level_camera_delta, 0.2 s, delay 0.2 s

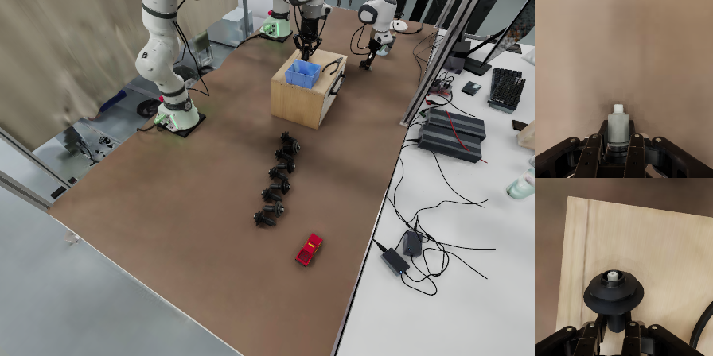R 171 623 1152, -2 100 0, 95 2 -30, 26. L 600 836 1408, 0 100 0, -47 1 -88, 27. Camera 858, -2 82 57, 100 2 0

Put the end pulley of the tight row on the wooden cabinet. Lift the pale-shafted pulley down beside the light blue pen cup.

R503503497499501498474 L498498501500500500473
